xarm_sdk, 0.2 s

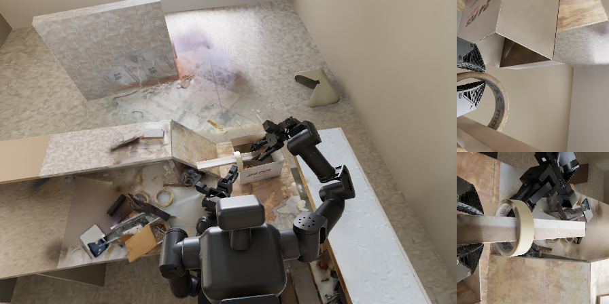R 447 -115 339, -8 70 -71, 99 11 0, 38. L 434 -42 264, 83 -52 -19, 23 1 97, 15. Camera -184 34 1356, 55 -3 -84, -9 -100 -3
right.set_servo_cartesian([447.2, -115.0, 339.0, -179.9, -44.9, 96.5])
right.set_gripper_position(339)
left.set_servo_cartesian([433.7, -41.7, 263.9, 101.0, 7.0, 59.4])
left.set_gripper_position(131)

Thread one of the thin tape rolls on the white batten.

right.set_servo_cartesian([447.0, -115.0, 339.0, -179.9, -44.8, 96.5])
right.set_gripper_position(0)
left.set_servo_cartesian([433.1, -46.1, 262.0, 101.0, 6.9, 58.9])
left.set_gripper_position(265)
